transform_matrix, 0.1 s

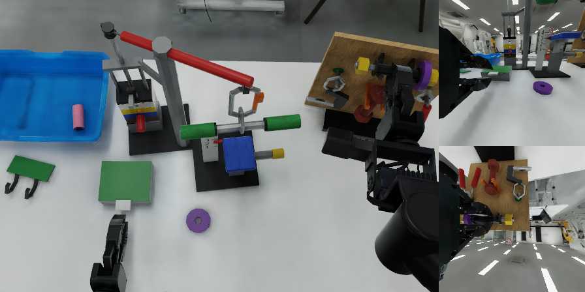R 579 -315 291, 96 -18 -21, 21 -3 98, 19. L 325 237 58, 91 1 -40, -40 0 -91, 23. Camera 171 15 1012, 33 0 -94, 1 -100 0
right matrix: 0.184 0.208 0.961 0.579 0.983 -0.031 -0.182 -0.315 -0.008 0.978 -0.210 0.291; gripper: 0.019
left matrix: 0.011 -0.403 0.915 0.325 -1.000 -0.004 0.010 0.237 0.000 -0.915 -0.403 0.058; gripper: 0.023

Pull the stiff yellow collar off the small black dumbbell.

right matrix: 0.182 0.211 0.960 0.579 0.983 -0.033 -0.179 -0.315 -0.006 0.977 -0.214 0.305; gripper: 0.004
left matrix: 0.011 -0.412 0.911 0.325 -0.997 -0.071 -0.020 0.227 0.073 -0.909 -0.411 0.065; gripper: 0.051
